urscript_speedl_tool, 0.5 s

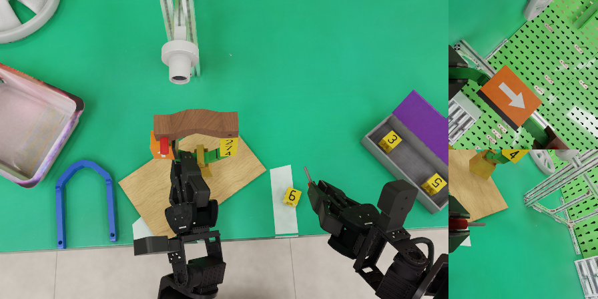R 177 843 212, -44 49 75, 88 40 26, 14. L -81 853 278, -19 -14 97, 71 -70 4, 12. Camera 978, 0 94 33, 100 0 0

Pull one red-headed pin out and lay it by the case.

speedl(in_tool([-0.029, 0.112, 0.025, -0.14, -0.11, -0.40]), a=5) # right
rq_move(255) # right
speedl(in_tool([0.000, 0.000, 0.000, 0.00, 0.00, 0.00]), a=5) # left
rq_move(255) # left
